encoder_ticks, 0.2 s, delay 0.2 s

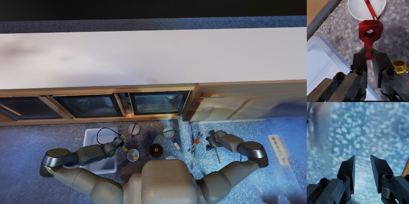R joints 11 26 -101 73 91 -41 -11, 301 -493 97, -15 4 -99, 23 -97 -7, 22. L joints -30 -24 118 -110 -69 11 -21, 413 293 202, 51 -15 -85, -66 -70 -27, 9. Camera 37 43 1508, 50 -3 -87, -5 -100 1
2177,2346,897,2878,3079,1583,1921,22,1711,1776,3392,797,1268,2174,1804,9

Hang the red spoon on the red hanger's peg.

2115,2373,881,2677,3088,1604,1814,23,2008,1654,3258,978,1108,1905,1770,0
